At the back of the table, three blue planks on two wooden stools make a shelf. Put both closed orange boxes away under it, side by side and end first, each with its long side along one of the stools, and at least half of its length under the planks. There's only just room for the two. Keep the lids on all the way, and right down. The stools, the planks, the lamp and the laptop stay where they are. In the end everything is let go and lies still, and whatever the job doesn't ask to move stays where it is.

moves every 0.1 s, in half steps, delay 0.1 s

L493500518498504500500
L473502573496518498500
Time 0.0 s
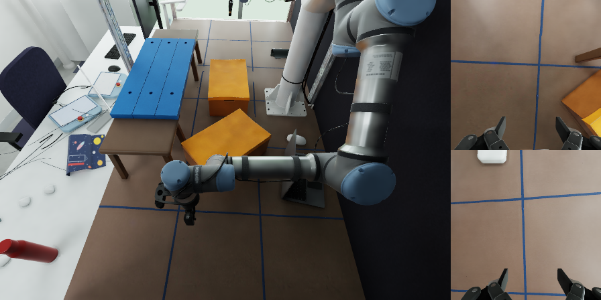C556 R513705732496600491509509599087 L472701311504600505502495600088

L449506659492536496500
L432512764488560495500
L441512735490552496500
L453520813488568497500
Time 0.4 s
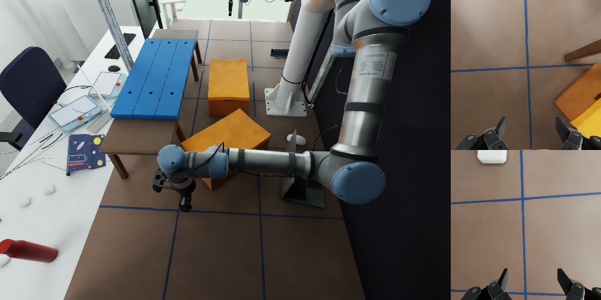C556 R513705732496600491509509599087 L467701326506600501514498599088

L471516742492552498500
L495522823494566498500
L504516752496552498500
L536520831498566498500
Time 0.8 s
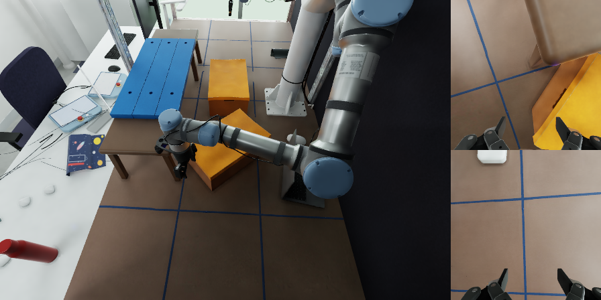C556 R513705732496600491509509599087 L463704360507600496538501592088

L534514757500552500500
L573514821504564500500
L564510745504550500500
L600506792508558500500
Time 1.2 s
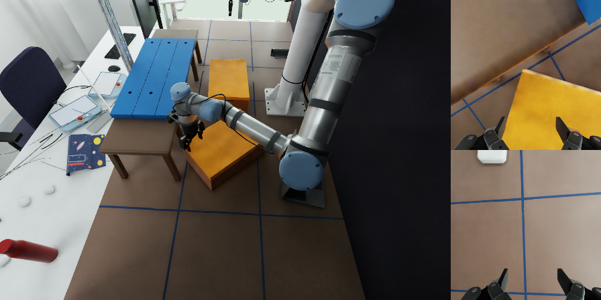C556 R513705732496600491509509599087 L467706394506600494559501581088

L583502720506544500500
L610496745510550500500
L619492735512548499500
L597492682510538500500
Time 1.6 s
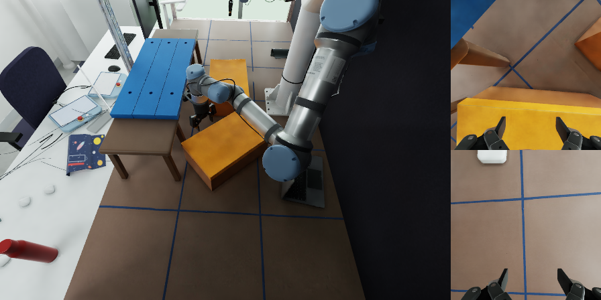C556 R513705732496600491509509599087 L477707424505600495575499566088

L583490644508530502500
L554492592506520502500
L535494554504512502500
L520496531502506500500
